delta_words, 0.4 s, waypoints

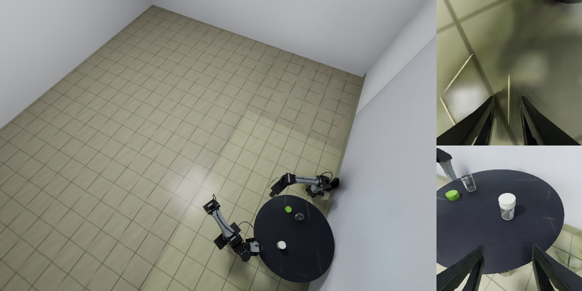R 279 1529 33, 89 46 4, 5 -1 -100, 60. L 946 2042 548, 39 88 28, 58 1 -82, 34. Camera 2056, 0 88 47, 100 0 0

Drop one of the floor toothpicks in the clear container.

R right 0 tipaway 0 open 1 L close 34
